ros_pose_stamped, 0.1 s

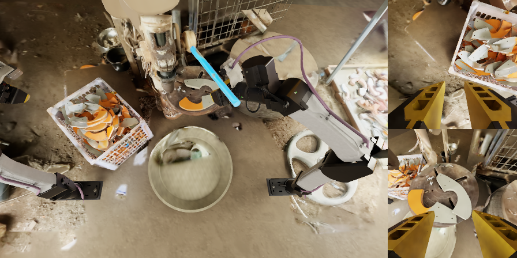R 348 -118 452, 55 52 -65, 67 -74 -2, 66. L 354 647 374, 32 -17 -93, -44 -90 1, 33. Camera 8 13 927, 35 -6 -93, -2 -100 6
right_pose: {position: {x: 0.3477, y: -0.1180, z: 0.4517}, orientation: {x: -0.849, y: -0.324, z: -0.386, w: 0.159}}
right_gripper: {position: 0.0662}
left_pose: {position: {x: 0.3539, y: 0.6467, z: 0.3741}, orientation: {x: 0.959, y: -0.219, z: 0.176, w: 0.048}}
left_gripper: {position: 0.0332}

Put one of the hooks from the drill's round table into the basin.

right_pose: {position: {x: 0.3630, y: -0.1258, z: 0.4472}, orientation: {x: -0.895, y: -0.200, z: -0.390, w: 0.083}}
right_gripper: {position: 0.0659}
left_pose: {position: {x: 0.3541, y: 0.6468, z: 0.3741}, orientation: {x: 0.959, y: -0.219, z: 0.176, w: 0.048}}
left_gripper: {position: 0.0339}
